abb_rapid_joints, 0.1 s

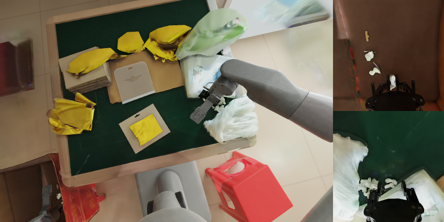R joints 94 58 -118 -93 0 -5 65, 409 -292 46, 0 0 -100, 76 65 0, 49. L joints -20 74 103 -69 -96 3 5, 77 585 -220, 7 19 -98, 11 -98 -18, 12. Camera 284 -70 703, 19 -4 -98, -24 -97 -1
T_ROB_R: MoveAbsJ [94.3,57.9,-118.5,-92.9,0.5,-4.9,64.9], vmax, fine, tool0;
T_ROB_R: g_MoveTo 48.7;
T_ROB_L: MoveAbsJ [-19.8,74.4,102.8,-69.0,-96.1,2.6,5.2], vmax, fine, tool0;
T_ROB_L: g_MoveTo 11.6;

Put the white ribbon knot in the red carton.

T_ROB_R: MoveAbsJ [94.8,57.8,-119.1,-92.9,0.8,-4.9,64.7], vmax, fine, tool0;
T_ROB_R: g_MoveTo 48.9;
T_ROB_L: MoveAbsJ [-17.8,68.1,103.1,-62.1,-97.3,1.3,6.9], vmax, fine, tool0;
T_ROB_L: g_MoveTo 0.0;
